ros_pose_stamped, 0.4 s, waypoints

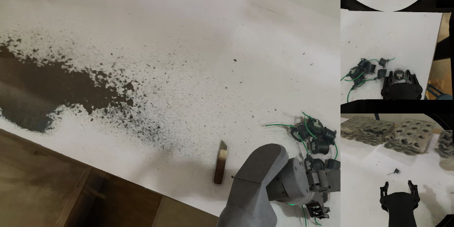R 465 -430 178, 73 33 -60, 39 -92 -3, 72. L 259 240 27, 16 -57 -81, -92 -38 9, 51. Camera 113 508 758, 29 11 -95, 30 -95 -1
right_pose: {position: {x: 0.4649, y: -0.4304, z: 0.1785}, orientation: {x: -0.878, y: -0.174, z: -0.435, w: 0.101}}
right_gripper: {position: 0.0724}
left_pose: {position: {x: 0.2588, y: 0.2397, z: 0.0266}, orientation: {x: 0.797, y: -0.517, z: 0.234, w: 0.205}}
left_gripper: {position: 0.0514}

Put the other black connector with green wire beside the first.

left_pose: {position: {x: 0.2567, y: 0.2562, z: 0.0664}, orientation: {x: 0.797, y: -0.517, z: 0.233, w: 0.206}}
left_gripper: {position: 0.0518}
